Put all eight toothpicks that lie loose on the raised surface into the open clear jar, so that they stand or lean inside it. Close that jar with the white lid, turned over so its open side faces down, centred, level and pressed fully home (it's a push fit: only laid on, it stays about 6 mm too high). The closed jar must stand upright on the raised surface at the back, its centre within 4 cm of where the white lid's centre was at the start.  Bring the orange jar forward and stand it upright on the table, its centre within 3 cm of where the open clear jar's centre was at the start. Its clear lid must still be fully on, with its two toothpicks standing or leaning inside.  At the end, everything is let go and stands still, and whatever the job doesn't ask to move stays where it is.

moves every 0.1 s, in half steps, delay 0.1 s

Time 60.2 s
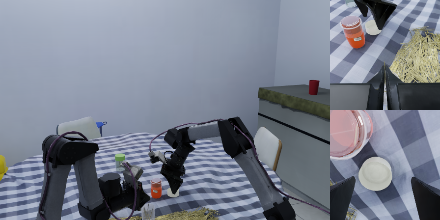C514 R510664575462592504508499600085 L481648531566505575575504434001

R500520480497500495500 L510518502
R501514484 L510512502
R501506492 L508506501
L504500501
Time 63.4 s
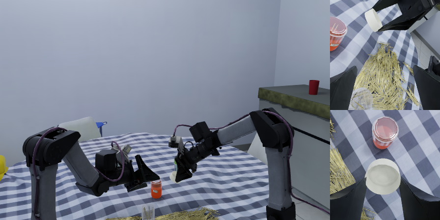C514 R512645562425561524519485597048 L483635538578511561554439442087

R491444446496508548490 L502446500460518462500
R487446447496508548490 L502452500458518464500
R483450444496506546490 L502464502455518466500
R478452441494504546490 L502468502453518465500
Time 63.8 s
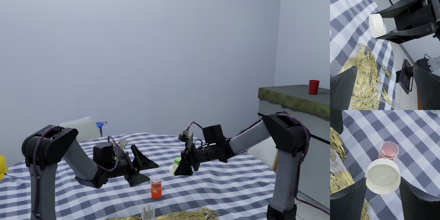C514 R510635556412535532528484595048 L484628540584507554537421452087

R479454446494506544490 L499468504453516465500
R482456452494510544490 L499464504453516465500
R483456458494512544490 L499462506453516465500
R486460467495514542490 L497464506457516468500
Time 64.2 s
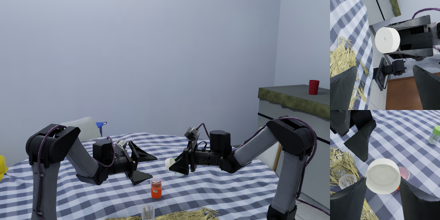C514 R504626546406508532531487594048 L485625541588504547520407470087

R488468476494514535490 L495470505460514473500
R493480484491514527490 L495474503466514476500
R496500497489512514490 L495480503476510484500
R496508501490510510490 L493484503480508486500
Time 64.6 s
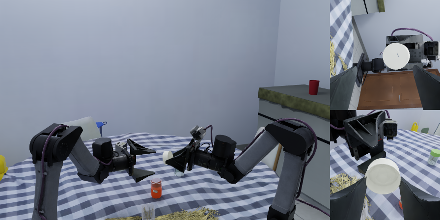C514 R501617540407486535536492593048 L486621542591500541506401487087

R494504501492510511490 L493484505484506487500
R492504499494508511490 L493484507486506487500
R492504499494508511490 L493486507488504490500
R494506501494508509490 L491488505488504490500
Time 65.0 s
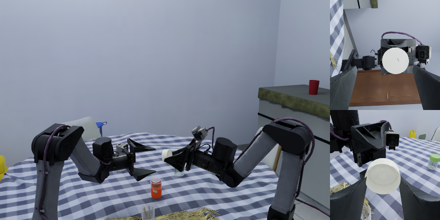C514 R500615538410479537539495592048 L487620542592498538500400496087

R494506501494506509490 L491486506490504490500
R494504501496506510490 L490488508489504492500
R495510503495506503490 L493490507493502495500
R495518505492506499490 L491492505497502495500
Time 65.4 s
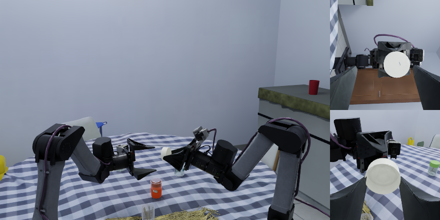C514 R499613537412472538541497591048 L487618542593497537496400502087

R497516508494504499490 L491494505
R497516506494504499490 L493496505
R497516506494502497490 L491496505
R497514506494502497490 L493496503
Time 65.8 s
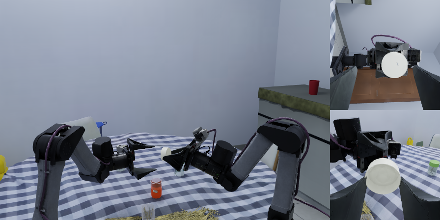C514 R499613537412472539541497591048 L486618542593496537495400503087

R497512504 L496498501
R497510504
R498508502
R500504502
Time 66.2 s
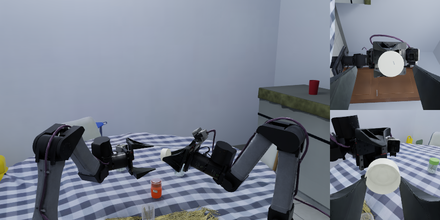C514 R499614538413473540542499591048 L486618543593495536494400503087

hold
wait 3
L514492492
L525486486
L531482483
